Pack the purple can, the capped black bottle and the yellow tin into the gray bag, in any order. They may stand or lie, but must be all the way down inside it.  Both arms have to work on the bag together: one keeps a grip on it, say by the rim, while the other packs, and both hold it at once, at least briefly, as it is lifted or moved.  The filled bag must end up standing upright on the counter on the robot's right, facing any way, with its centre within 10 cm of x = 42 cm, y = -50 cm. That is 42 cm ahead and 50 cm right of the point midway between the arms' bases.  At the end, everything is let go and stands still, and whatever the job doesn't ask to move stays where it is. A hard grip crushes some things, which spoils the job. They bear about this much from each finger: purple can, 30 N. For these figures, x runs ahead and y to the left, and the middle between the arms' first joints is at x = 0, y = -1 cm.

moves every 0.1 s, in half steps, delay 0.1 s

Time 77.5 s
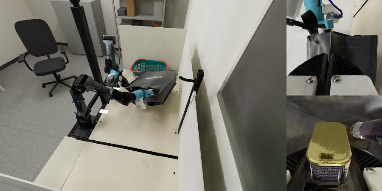C545 R513661427560537571423549540052 L469663444568509427475596488001

R508470499503504493490 L500506500
R506474497501504496490 L500506500
R504482497 L500506500
R502490500 L500506500
L500506502
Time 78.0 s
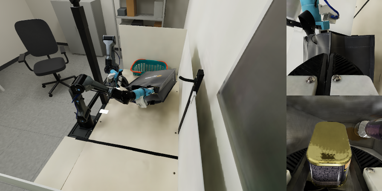C545 R514657427563535569425550543052 L469663443568508427475596488001

L500506502
L500506500
L500506500
L500506500
L500506500
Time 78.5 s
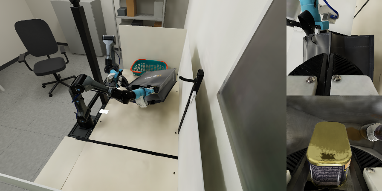C545 R514657427563535569425551543052 L469663443568508427475596488001

L500504500
L500504500
L500504500
L500504500
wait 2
R495516495503502506490 L500502502
R492530487506504511490 L500500502503500504499
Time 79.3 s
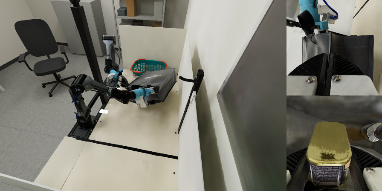C545 R514657427563535569425551543052 L469663443568509427475596488001

R486548480509506517490 L501498504
R482560477512508522490 L503492504503500506499
R481566473514508524490 L505484505
R483570473514510524490 L509476506498496502499
R488556480509506519490 L511472506496496499499
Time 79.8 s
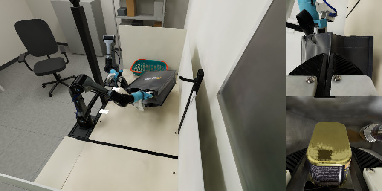C545 R511663424562537569423541548052 L468667443565517426469595494001

R488556480507506519490 L513466506494496499499
R488556480507506519490 L515464505493494497499
R488558480509506519490 L515462505493494495499
R489554482509504519490 L515462505491494494500
R489550484507504517490 L515460505491494494500
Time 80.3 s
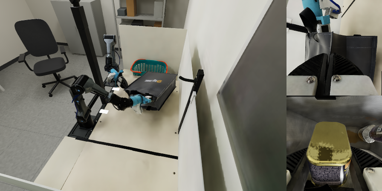C545 R509670422562539568422532553052 L467668444564521426466594497001

R489546486505504515490 L515460505491494494500
R489548484505504515490 L515458505491494494500
R491548483505504515490 L515464505491494496500
R489550484507504515490 L511474504493496497500
R489548486507504515490 L507482505
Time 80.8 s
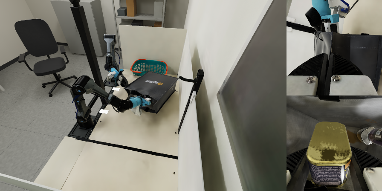C545 R508673420562540568421528555052 L469664444565519427467594495000

R490542490504504513490 L502490502
R490536492504502511490 L500494500
R492534491502500510490 L500496498
R493532493502500510490
R493532493502500510490
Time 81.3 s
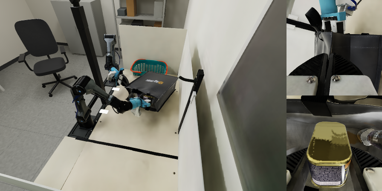C545 R508674419562540568421525557052 L470662445566518427467594493000

R493532493502500510490
R493528495501500508490
R493520497501500506490
R495514497
R498508498
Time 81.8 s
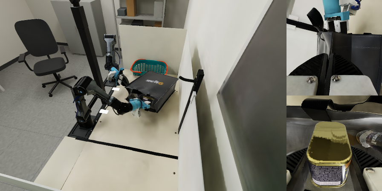C545 R507677419560541568421521557052 L470662445566517427468594493000

R500504498
hold
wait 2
R489502520508494509490
R481502542516488520490
R471500564523482528490
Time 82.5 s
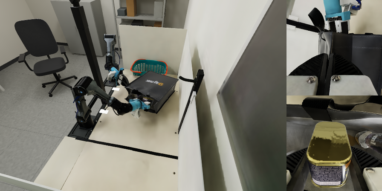C545 R506679419559542569420518557052 L470662445566518427468594494000

R467494577526478530490
R465490586530476529490
R465488586530474531490
R465486567528484532490
R464484551526492530490
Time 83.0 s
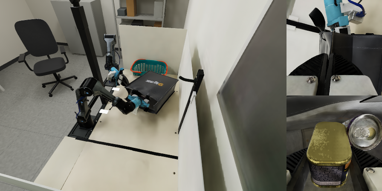C545 R500680432540539583413489547052 L470662444566517427468594493000

R473484529516496520490
R480486514508498511490
R479482496501498504490
R470478481496500501490
R467476473494500499490
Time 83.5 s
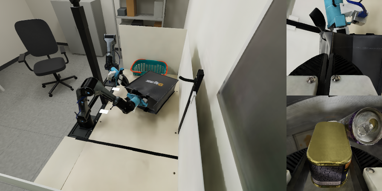C545 R496680435535539585414476546052 L470662444566517427468594493000

R466474471491500497490
R497480470488502488490
R527484467484504477490
R551486465483506471490
R560484461483506471490
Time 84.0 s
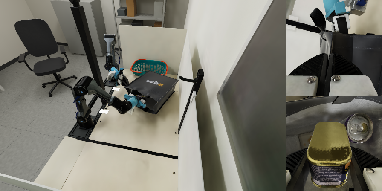C545 R494678428538544581414484549052 L470662444566517427468594493000

R557486465485506474490
R546490473491504481490
R537494479489504482490
R531492482491504481490
R530490485491504481490
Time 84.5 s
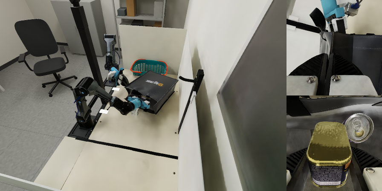C545 R503678422546546576414501551052 L470662444566517427468594493000

R530488486491506481490
R528488487493506483490
R523488492496504487490
R521486492491504481490
R523488492485508474490
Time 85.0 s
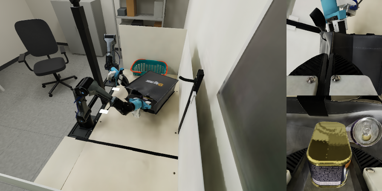C545 R506678420551546573416511553052 L470662444566517427468594493000

R521488492488508476490
R514486498491504483490
R507482503496500491490
R503482506499500492490
R503482506499500492490
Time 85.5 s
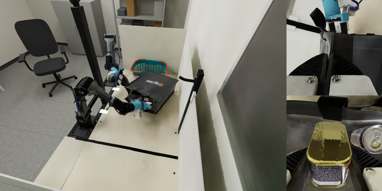C545 R509679417557545568419521555052 L470662444566517427468594493000

R503482506499500494490
R503484506
R503488504
R502492502
R502496500
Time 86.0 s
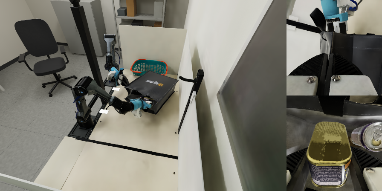C545 R509677418558545568419523554052 L470662444566517427468594493000

R502496500
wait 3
R502504512
R504508524
R504508522
R500510514
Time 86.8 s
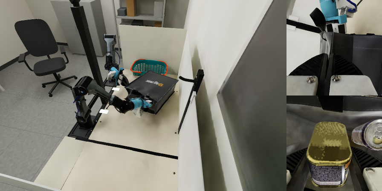C545 R509677420559544568420523555052 L470662444566517427468594493000

R499512506498500500517
R500512500498500500517
R498514498498500500514
R497516496
R497516496
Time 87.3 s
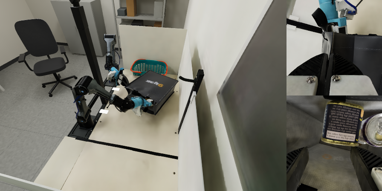C545 R510676422559543568420524555067 L470662444566517427468594493000

R496514499
R496514499
R483504483
R470492469
R455478453
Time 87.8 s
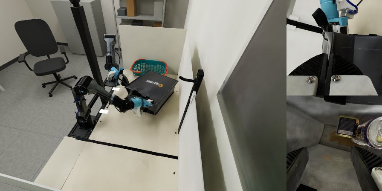C545 R509677421560543568420525555067 L470662444566517427468594493000

R446470447
R434482471506496509509
R430494496508494513509
R433504514509494515505
R455504510506496511500
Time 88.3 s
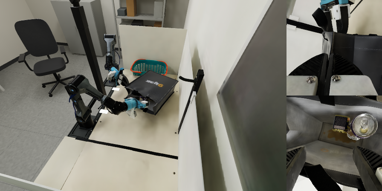C545 R498672415558543569419523554075 L470662445566517427468594493000

R465508510506498509500
R469510510505498507500
R470512512505498507500
R473508511505498507500
R477506510505498505500
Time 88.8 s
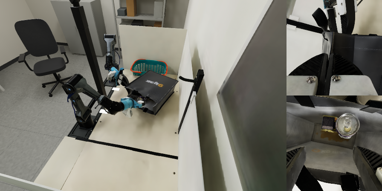C545 R492674417554544572417517553075 L470662445566517427468594493000

R480504512505498505500
R480506512505498505500
R480504512505498505500
R482504511
R485502509
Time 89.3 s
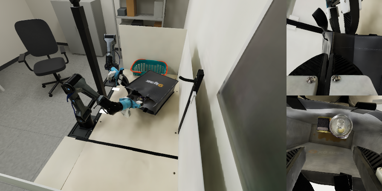C545 R489675418553543573416514553075 L470662445566517427468594493000

R491500506
R493500505
R493500505
R493498505
R494498503
R496500503
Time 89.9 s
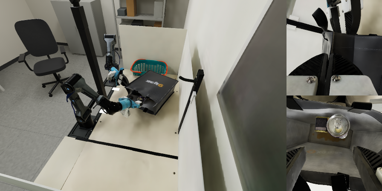C545 R488675419553543573416514552075 L470662445566517427468594493000

hold
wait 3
R507520517506498509500
R515540536509494517500
R523556547512492522500
R529560548512492522500
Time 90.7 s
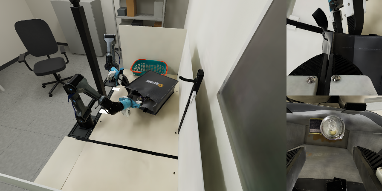C545 R488678423548543576414507550075 L470662444566517427468594493000

R532550541509496517500
R529540537506498511500
R528530532503500506500
R529528527
R529526525
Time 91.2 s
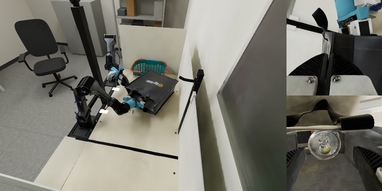C545 R491687433540543581412494546075 L470662444566517427468594493000

R529526525
R523520516
R517514505
R514510498498502498475
R511508496498502498475
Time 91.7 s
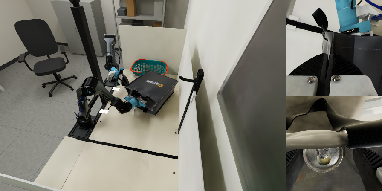C545 R494690437540543581412494546070 L470662444566517427468594493000

R511508496498502498486
R509508496498502500494
R509508496498502500494
R508508497498502500494
R508492497497506507504 L503486508496500503500
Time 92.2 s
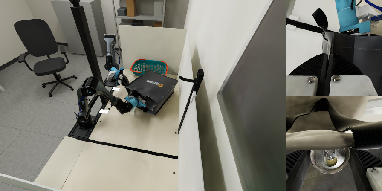C545 R495690437540543581412495546058 L470662445566517427468594493000

R508476499494510513500 L509470515491500506500
R510464498493512519500 L512458522487500508500
R509450503493512519500 L517448525483498509500
R509446504491510516500 L519444525481498509500
R508444509490506510500 L521442527481498507500
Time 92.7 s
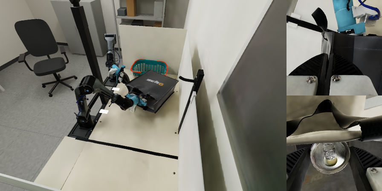C545 R496686438539550577415488551058 L471658448565518426463592490000

R508444511487504508500 L521440527481498507500
R508446511487502506500 L521440529481498507500
R508446511487502506500 L521440529481498507500
R508446513487502506500 L522442531481498507500
R503458508491502504500 L516454520487498504500
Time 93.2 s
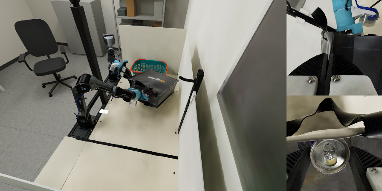C545 R499678440537559571417487554058 L475649453564515425457588481000

R499472504 L510468510490498502500
R494482501 L507476505492498499500
R494484501 L505478503493498497500
R494484501 L502480502493498497500
R494484501 L502480502493498497500
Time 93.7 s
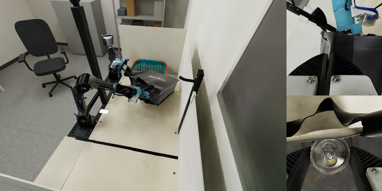C545 R500675441537562569418487556058 L476647455564514424455587478000

R496488499 L502482502494498499500
R496492501 L502484502
R498494500 L502488502
L502494502
hold
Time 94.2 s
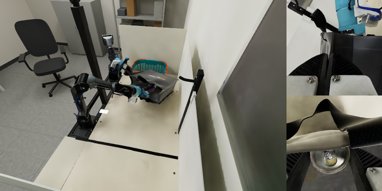C545 R500674441537562569418488556058 L477645455564512425455586475000

hold
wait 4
R497510494503500495500 L496510491505500493500
R494520487504500491500 L491522481510500490500
R491528483506498489500 L485536474514500487500
R494536479508502488500 L483548471518500489500
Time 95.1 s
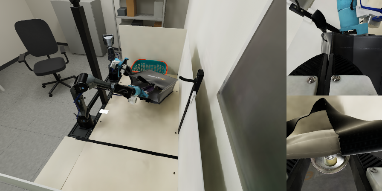C545 R498674441538560571416489554058 L476645454565511425457587476000

R496536476508502488500 L485552472518498489500
R498536476508504486500 L485556472520498488500
R498534476508504486500 L486558476521500490500
R498534480506504489500 L488554480519500491500
R499530484505502493500 L492548487515500493500
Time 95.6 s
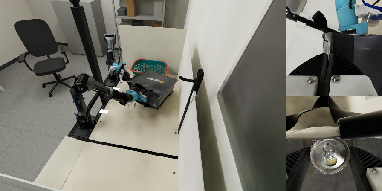C545 R497679437543552574416494553058 L472653448566513426464592484000

R498528486505502495500 L494544491513498494500
R496528489 L495542493513498496500
R494528491504502499500 L497540494511498496500
R494526491504502499500 L497538496511498496500
R494526491 L498538498511498496500
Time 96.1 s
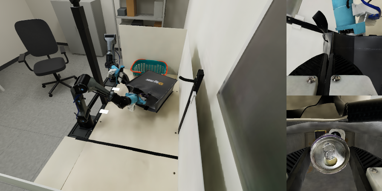C545 R496682435546548575416498554058 L471657445566514426467594488000

R496524491504500501500 L500534500511500496500
R497520492 L502530502510500498500
R497518496 L503526504508498499500
R495516497 L504526501508498499516
R495516497 L508524501508498499516
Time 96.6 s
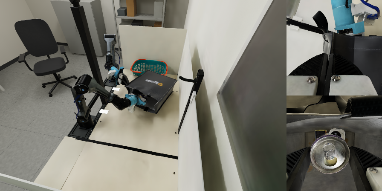C545 R496683435547546575415499553058 L470659444566515426468594490002

R495516497 L508522501508498499511
R497512496 L506520501508500499500
R498508498 L505520503508500499500
L505520503508498499500
L505522503508498501500
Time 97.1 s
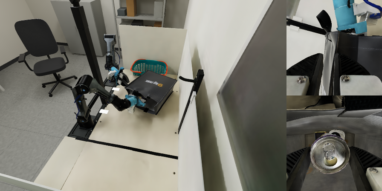C545 R496685434546546576416497554058 L470660444566514426468594490015

L503520504508500501500
L503518504506500501500
L500516502
L498516502
L498512500
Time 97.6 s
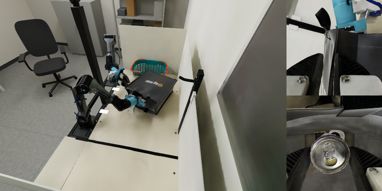C545 R495685434546546576416497554058 L471661444567516427469595492015

L498508500
L498504498
hold
hold
hold
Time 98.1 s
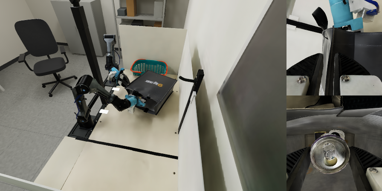C545 R495685434546546576416497554058 L471662444566517427468594493015

L501500496
L504500491
L504498489500500498494
L502494487498500500494
L500490490496500501495
L500490490
L501492492
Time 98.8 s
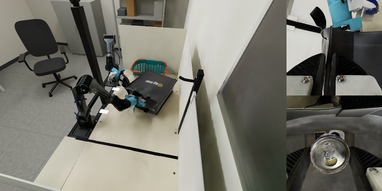C545 R495685434546546576416497554058 L472663443567518427469595494008

L501494492
L501494492496500501493
L501494492496500501493
L501496494
L501494496
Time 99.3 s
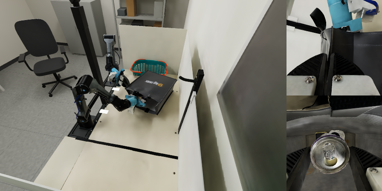C545 R496686434547547575416497554058 L471663442566517427469595494003

R499498504 L501492496
L501492496
L502494498
L502496500
L502496500
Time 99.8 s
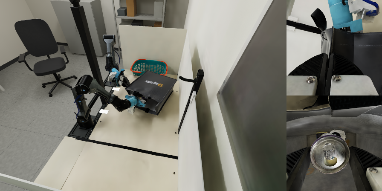C545 R496686433547547575416497555058 L472662442566517427468595493001

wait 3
R515486491491500494500 L505482507494500503499
R529472481479498487500 L508470513491498506500
R541462480473500483500 L512458520487498506500
R551456481468502481500 L512452524485498507499
R557456480468504481500 L513452526485500507500
R561458477468504479500 L513454526485500509500
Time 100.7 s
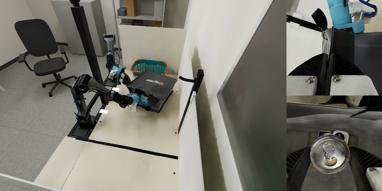C545 R501681433547552571414510550057 L474657444567515427466593487001

R564458474468506479500 L511454527485502509500
R564458474468504479500 L509454527485502507500
R567460478468504479500 L509458527487502506500
R569464479468504479500 L509458527487502506500
R560474481475504484500 L506466521489502506500
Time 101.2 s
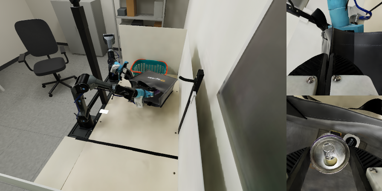C545 R511672433552560561415531542057 L478649449567511427461589478001

R547482481481506487500 L501474516491502504500
R539486481486506490500 L498482513494504501500
R535486481488506490500 L498484511494504501500
R535484481490506490500 L498484511
R536484483490506490500 L498484511496502501500
